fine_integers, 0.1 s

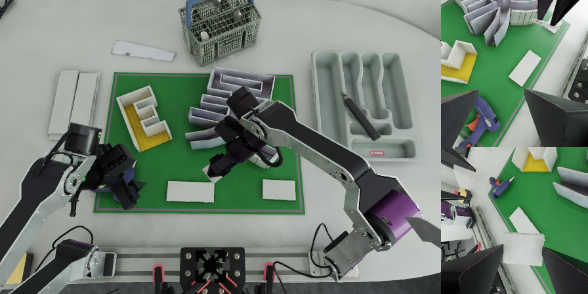R 218 -10 129, -23 54 -81, 61 -57 -55, 54. L 202 185 149, 24 -40 -88, -81 -58 4, 63. Camera 0 -6 861, 35 -2 -94, -1 -100 1
21787,-1040,12856,-23398,-9227,263,5422,20236,18480,14938,25136,-12806,5962,6346

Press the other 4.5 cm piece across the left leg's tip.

22363,-24,12473,-23042,-7152,371,1409,21390,16409,16623,23669,-14379,5994,6436
